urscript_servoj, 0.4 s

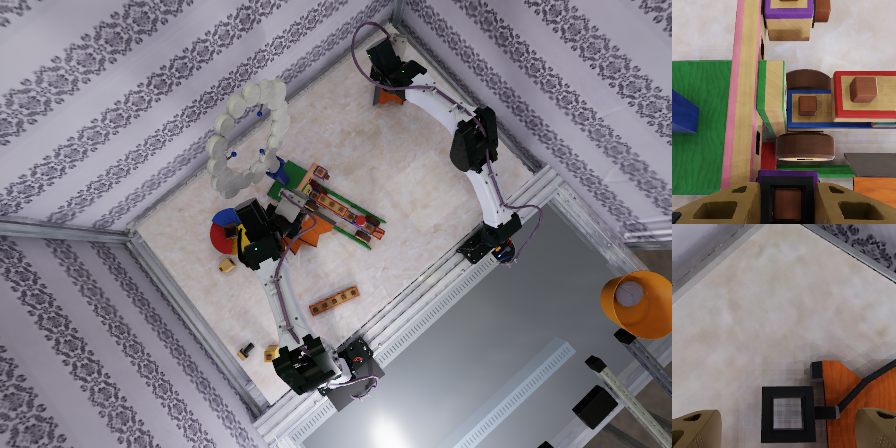R joints -3 147 130 -37 30 37, 617 -415 61, 48 -53 -70, -76 -66 -1, 58. L joints -12 114 92 -40 34 50, 439 102 126, 23 -62 -75, -95 -32 -2, 23. Camera 259 98 950, 9 -6 -99, -65 -76 -1
servoj([-0.0563, 2.5702, 2.2648, -0.6375, 0.5318, 0.6474]) # right
rq_move(101) # right
servoj([-0.2070, 1.9952, 1.6017, -0.7067, 0.5898, 0.8659]) # left
rq_move(194) # left

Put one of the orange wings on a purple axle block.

servoj([-0.0563, 2.5703, 2.2648, -0.6362, 0.5310, 0.6471]) # right
rq_move(255) # right
servoj([-0.2072, 1.9976, 1.6112, -0.7188, 0.5873, 0.8641]) # left
rq_move(80) # left
